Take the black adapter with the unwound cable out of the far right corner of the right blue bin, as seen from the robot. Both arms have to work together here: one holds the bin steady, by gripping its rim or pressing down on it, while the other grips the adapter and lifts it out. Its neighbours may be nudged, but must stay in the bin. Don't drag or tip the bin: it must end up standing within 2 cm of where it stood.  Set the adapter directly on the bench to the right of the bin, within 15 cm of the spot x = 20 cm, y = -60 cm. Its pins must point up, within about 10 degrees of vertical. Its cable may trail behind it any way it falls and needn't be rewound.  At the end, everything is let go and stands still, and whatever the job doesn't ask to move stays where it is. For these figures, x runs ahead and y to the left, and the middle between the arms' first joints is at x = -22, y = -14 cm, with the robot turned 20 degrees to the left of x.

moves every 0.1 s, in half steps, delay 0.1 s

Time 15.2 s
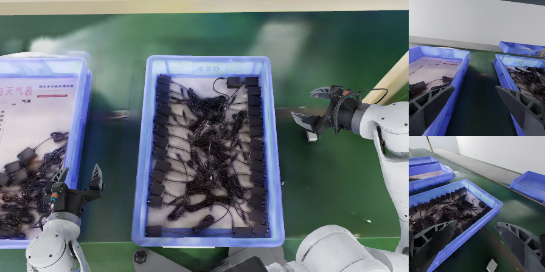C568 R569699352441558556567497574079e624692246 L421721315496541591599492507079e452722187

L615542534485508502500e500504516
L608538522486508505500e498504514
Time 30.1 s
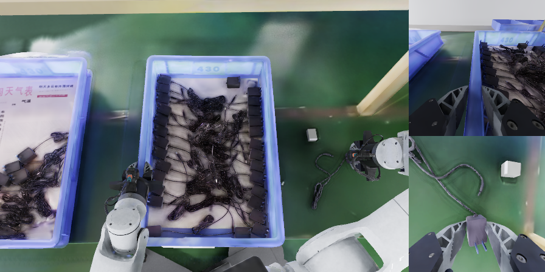C568 R624756332489595528500472596037e615622285 L455741323499556583600501501022e442719192

R500508500
R501510502
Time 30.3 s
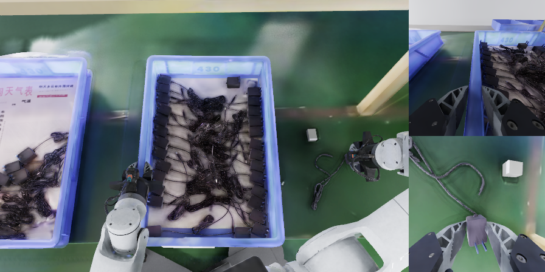C568 R624757332489595528500472596037e615623285 L455741323499556583600501501022e442719192

R500508500
R500504500
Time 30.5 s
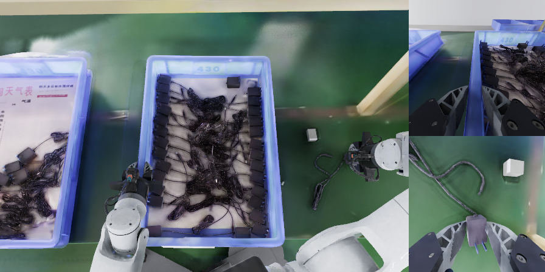C568 R624758332489595528500472596037e615623285 L455741323499556583600501501022e442719192

hold
hold
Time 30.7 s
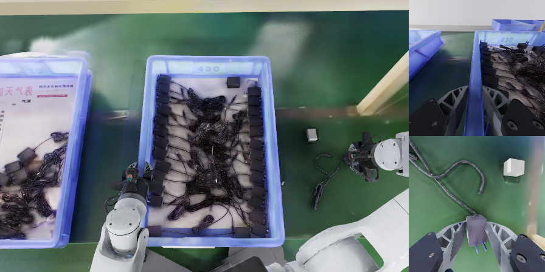C568 R624758332489595528500472596037e615624285 L455741323499556583600501501022e442719192

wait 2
R500500500499500498514 L502500500500502498525
R500500500499500498510 L502500500500502498525
